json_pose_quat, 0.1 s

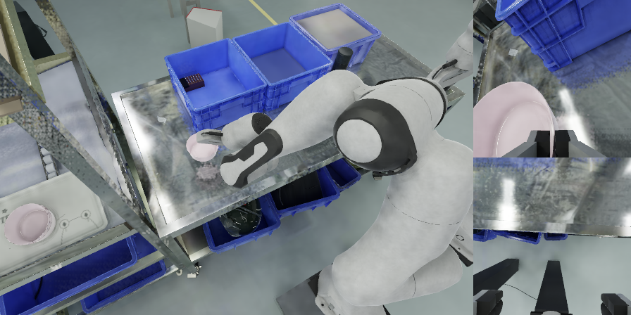R 325 -248 316, -2 2 -100, 2 -100 -2, 78. L 585 395 127, 55 26 -79, -22 -87 -44, 4. Camera 64 586 881, 48 -25 -84, -45 -89 0
{"right": {"position": [0.325, -0.248, 0.316], "rotation": [0.012, -1.000, -0.010, 0.009], "gripper": 0.078}, "left": {"position": [0.585, 0.395, 0.127], "rotation": [0.189, -0.932, 0.171, -0.260], "gripper": 0.004}}

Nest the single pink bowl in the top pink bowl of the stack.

{"left": {"position": [0.581, 0.392, 0.132], "rotation": [0.186, -0.932, 0.173, -0.259], "gripper": 0.000}}
